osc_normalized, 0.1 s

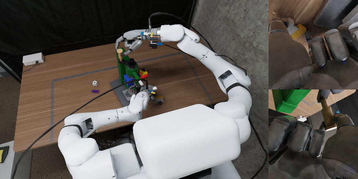R 522 25 382, -23 60 -77, -93 -36 1, 18, tips -59 -150 230, -57 -177 232, -30 -144 134, -9 -147 131, 10 -154 122. L 411 -153 18, -13 -12 -98, 98 -17 -11, 41, tips -64 143 225, -64 198 227, -30 153 127, -9 155 124, 10 161 115. Camera -82 119 993, 52 -14 -84, -27 -96 0

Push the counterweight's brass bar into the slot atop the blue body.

[0.000, 0.000, 0.000, 0.000, 0.000, 0.000, 0.83, 0.000, 0.000, 0.000, 0.000, 0.000, 0.000, 0.000, 0.000, 0.000, 0.000, 0.000, 0.000, 0.000, 0.000, 0.000, -0.062, -0.005, 0.034, -0.002, -0.010, 0.005, 1.00, 0.000, 0.000, 0.000, 0.000, 0.000, 0.000, 0.000, 0.000, 0.000, 0.000, 0.000, 0.000, 0.000, 0.000, 0.000]
